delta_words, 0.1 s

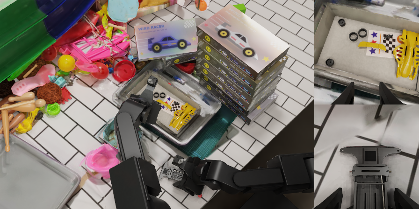R 70 1138 399, -60 76 23, 36 1 93, 59. L -23 1039 605, 26 79 55, 90 0 -43, 28. Camera 1151, 0 86 51, 100 0 0

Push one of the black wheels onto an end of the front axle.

R down 1 tipaway 0 close 42 L left 1 up 2 tipaway 0 open 1
